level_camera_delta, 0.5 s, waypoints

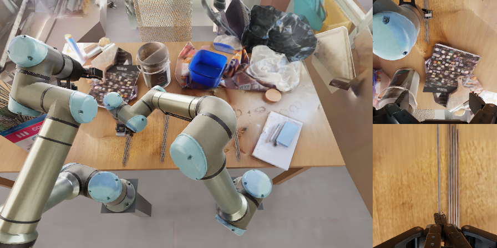R -296 989 481, 1 100 0, -100 1 1, 3. L -383 615 545, 2 87 50, -100 3 -1, 88. Camera 1038, 0 88 48, 100 0 0

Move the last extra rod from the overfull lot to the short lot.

R652492555500499501497
